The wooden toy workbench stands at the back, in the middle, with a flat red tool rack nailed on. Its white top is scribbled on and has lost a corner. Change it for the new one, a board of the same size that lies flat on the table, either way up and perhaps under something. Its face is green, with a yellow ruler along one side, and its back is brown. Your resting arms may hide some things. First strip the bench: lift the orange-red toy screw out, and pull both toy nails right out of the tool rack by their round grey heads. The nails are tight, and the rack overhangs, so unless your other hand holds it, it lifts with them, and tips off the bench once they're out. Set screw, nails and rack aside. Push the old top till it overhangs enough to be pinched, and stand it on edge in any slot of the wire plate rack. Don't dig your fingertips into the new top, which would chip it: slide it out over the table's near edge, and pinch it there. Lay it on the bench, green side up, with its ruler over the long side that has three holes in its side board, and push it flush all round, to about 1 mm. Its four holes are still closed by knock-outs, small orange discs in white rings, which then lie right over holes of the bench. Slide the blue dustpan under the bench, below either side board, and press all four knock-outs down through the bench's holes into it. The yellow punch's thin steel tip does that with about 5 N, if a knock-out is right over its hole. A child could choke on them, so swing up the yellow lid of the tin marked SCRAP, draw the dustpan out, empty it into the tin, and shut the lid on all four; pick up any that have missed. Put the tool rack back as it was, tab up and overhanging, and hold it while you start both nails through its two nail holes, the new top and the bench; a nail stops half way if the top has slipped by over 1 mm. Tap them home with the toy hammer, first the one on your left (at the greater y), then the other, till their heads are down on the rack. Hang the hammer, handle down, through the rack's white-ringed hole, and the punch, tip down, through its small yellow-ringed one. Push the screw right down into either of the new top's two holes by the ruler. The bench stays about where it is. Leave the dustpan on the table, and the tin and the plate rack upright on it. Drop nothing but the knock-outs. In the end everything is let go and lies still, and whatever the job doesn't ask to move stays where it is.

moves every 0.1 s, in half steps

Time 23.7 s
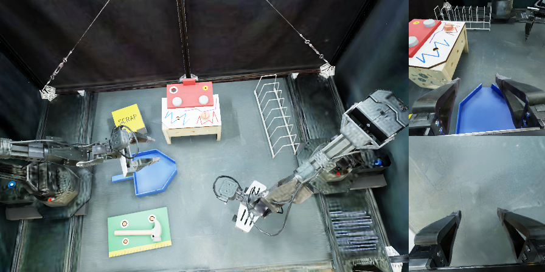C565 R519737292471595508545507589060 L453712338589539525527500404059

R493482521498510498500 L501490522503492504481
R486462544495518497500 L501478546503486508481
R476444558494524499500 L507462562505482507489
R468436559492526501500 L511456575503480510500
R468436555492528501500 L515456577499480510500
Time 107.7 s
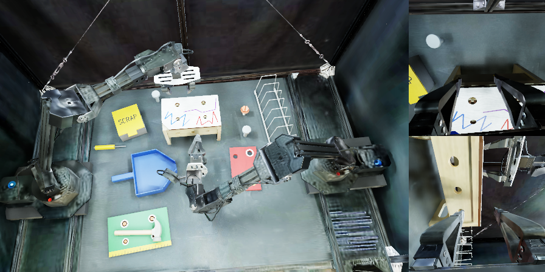C565 R485716349495498600497400498050 L469714394499599516599499511054

R497494482499496506500
R497492482501498506500
R497492482501498506500
R497492482499498508500
R497492482499496508500
R497492482499496508500
R497494482501496506500
R497492482501496506500
R497492482501496506500
R497492482501496508500
R497492482501496508500 L500500498
R497492482499498506500 L502496498
R497492482499498506500
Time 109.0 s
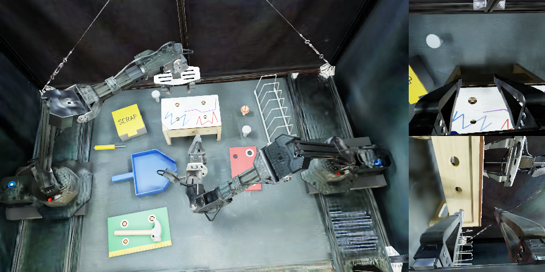C565 R485716350495498600497400498050 L469714394499599516599500511054

R497492482499498508500
R495492482501496508500
R495492482501496506500
R497492482501496506500
R497492482501496506500
R497492482499498506500
R497492482499498508500
R497492482501496508500
R495492482501496508500
R497492482501496506500
R497492482499498508500
R497492482499498506500
R497492482501496506500
R495492482501496508500
R495492482501496506500
R497492482501496508500
R497492482499498508500
R497492482499498508500
R497492482501496506500
R497492482501496508500
R497492482501496508500
R497492482501496508500
R497492482501498506500
R497492482501498506500
R496494484499498506500
R496494484499496506500
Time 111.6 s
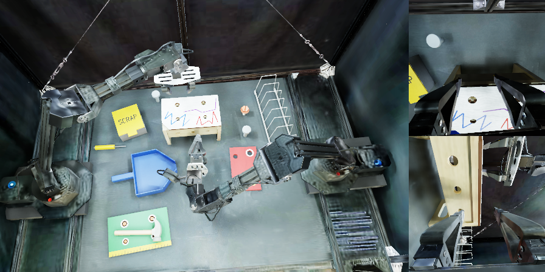C565 R485716350496498600498400498050 L469714394499599516599500511054

R496494484499496506500
R496494484499498506500 L501500496
R496494484 L507500491500502500500
R496494484499498506500 L510500486
R496494484499498506500 L510500486
R496494484499496506500 L510498488500504500500
R496494484499496506500 L510498488
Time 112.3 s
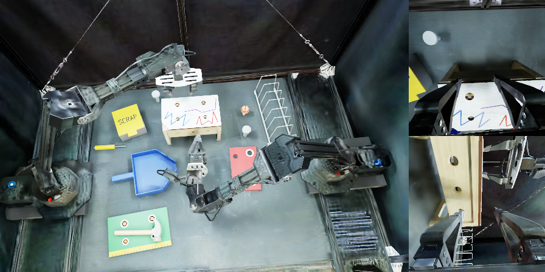C565 R485716350496498600498400498050 L470714392499599517600499509054

R496494484499496504500 L510500486500504500500
R496494484 L508502489
R498494486 L508502487
R498494484 L510502486500504500500
R498494484 L510502484
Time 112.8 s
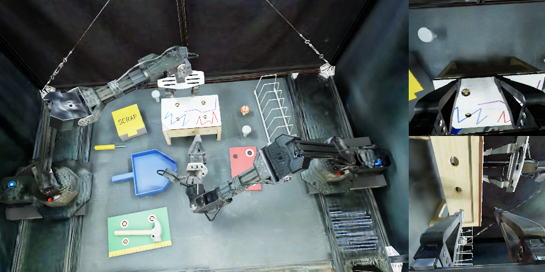C565 R485716350495498600498400498050 L472714389500599517600499507054

R498492486 L508502485500504500500
R498492486 L508502487
R498492486 L510502482500504500500
R498492486 L511502478498506500500
R498492486 L509502480
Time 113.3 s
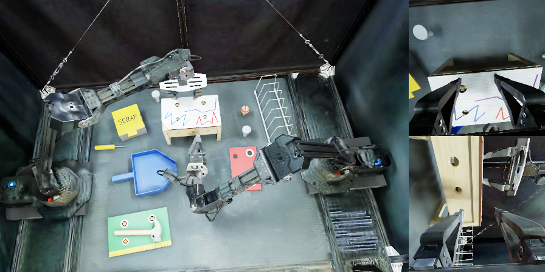C565 R485716349495498600498400498050 L474714387500598517600499505054

R498494486 L507502481498504500500
R499494490 L509502480
R499494496 L511502476498506502500
R500496500 L511502478
R500496500 L506502487
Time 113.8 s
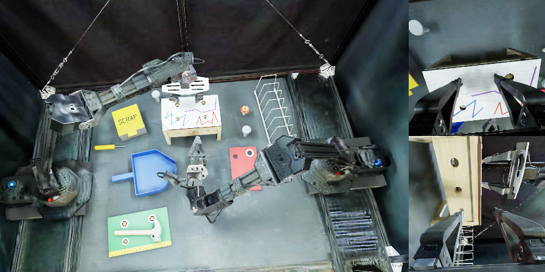C565 R485716348494498600499400498050 L476714384500599517600500502054

R500496500 L503502495
R500496500
R500496500
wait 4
L501486504
L500472512
L491460520500498498500
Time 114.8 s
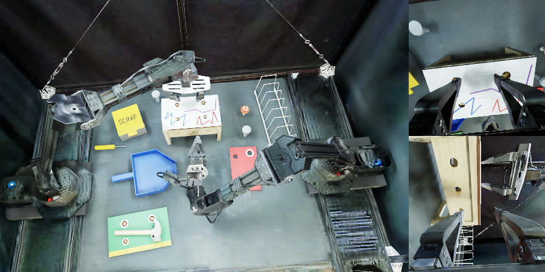C565 R485715348494498600499400498050 L477712384500599517600500501054

L479458525500494498500
L461472540502488500500
L452486547502484500500
L450488548502484498500
L457490537502486498500
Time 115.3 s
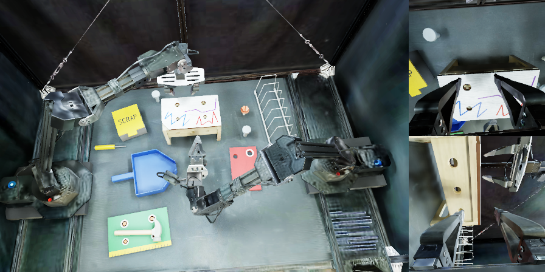C565 R485715348494498600499400498050 L472710390499599516600500507054

L469498525502490498500
L480504513502492498500
L483506510502492500500
L483502509502494500500
L483500509
